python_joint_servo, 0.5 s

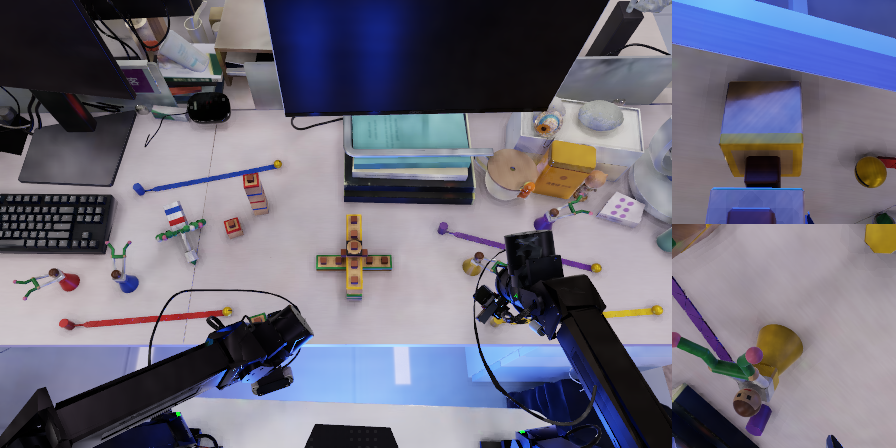R joints 10 72 54 -45 6 139, 300 -263 125, 43 -3 -90, -68 64 -35, 55. L joints -51 75 40 -42 -31 113, 214 177 66, 47 17 -86, -34 94 0, 31. Camera 13 3 945, 43 4 -90, 4 -100 -3
right.servo_j([0.178, 1.264, 0.939, -0.781, 0.104, 2.430])
right.gripper.move(0.055)
left.servo_j([-0.890, 1.308, 0.706, -0.742, -0.542, 1.966])
left.gripper.move(0.031)

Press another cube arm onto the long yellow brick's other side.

right.servo_j([-0.161, 1.207, 0.828, -0.661, -0.062, 2.863])
right.gripper.move(0.056)
left.gripper.move(0.019)
